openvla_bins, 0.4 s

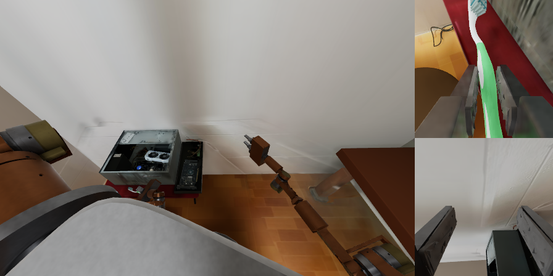R 234 10 840, -45 -58 68, 12 71 69, 44. L -405 339 860, -64 26 73, 40 -69 60, 12. Base. Head 23 49. Camera 919, -4 -67 -75

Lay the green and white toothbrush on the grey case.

128 128 128 128 128 128 134 130 119 113 127 129 127 23 128 128 128 128 128
